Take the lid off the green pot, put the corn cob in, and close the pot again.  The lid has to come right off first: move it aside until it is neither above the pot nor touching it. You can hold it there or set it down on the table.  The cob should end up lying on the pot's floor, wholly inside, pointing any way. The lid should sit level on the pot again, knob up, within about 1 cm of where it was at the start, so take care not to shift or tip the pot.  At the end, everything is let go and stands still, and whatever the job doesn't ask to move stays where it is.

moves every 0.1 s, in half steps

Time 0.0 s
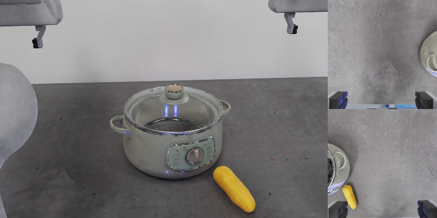C529 R580552422501600500600499507078e588472305 L427556406501600497600499508079e437473292

R489518491498494500500 L524506506
R476534480496488500500 L549512512
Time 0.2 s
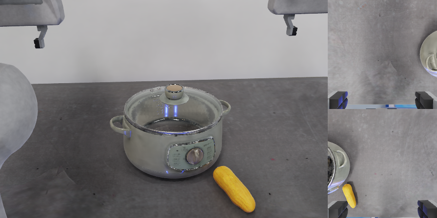C529 R579554421501600499599499510078e588472305 L430556407501600497600499508079e437473293

R466548473496486502500 L569518516
R466546475496486502500 L567520517
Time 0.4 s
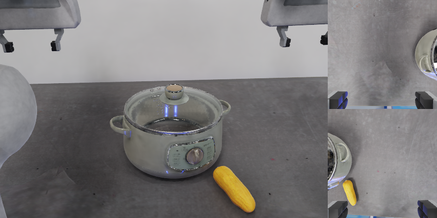C529 R575559418501600497599499516078e589472305 L437558408501600497600499508079e437472295

R468544473496486502500 L563516517
R466546473496486502500 L567516517
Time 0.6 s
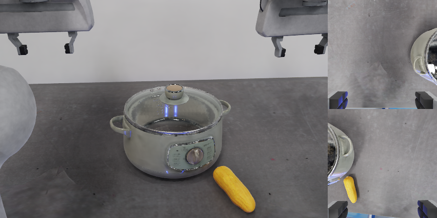C529 R572563415501600496598500521078e590472306 L443560410501600497600499508079e437471297

R466548475496488502500 L567516517
R468548477496488502500 L565518517502500500500
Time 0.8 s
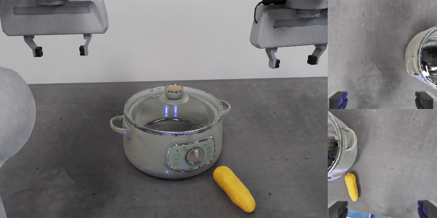C529 R568568412501600494597501525078e590472306 L450561411501600497600499507079e437470300

R468546477496486500500 L565516517
R466546475496486502500 L567516517
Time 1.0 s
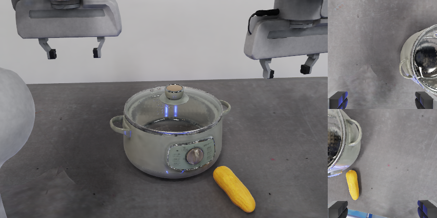C529 R565573410501600493595501530078e591471308 L457563413501600498600500507079e437469303

R466546473496486502500 L567516517
R466546475496486502500 L567518519
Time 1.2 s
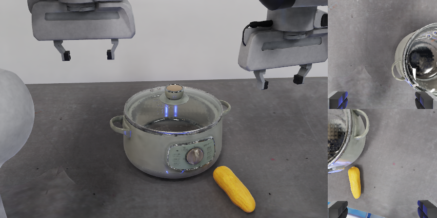C529 R562578407501600491594502535078e591470310 L463565414501600498600500507079e438468307

R468546475496486502500 L567518517
R466546475496486502500 L567516517502498500500
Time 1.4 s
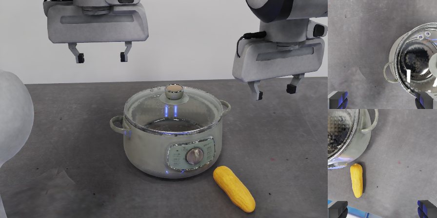C529 R558582404502599490592503540078e591469313 L470567416501600498600500508079e439467312

R466548475496486502500 L567516515
R466548475496488500500 L567516515
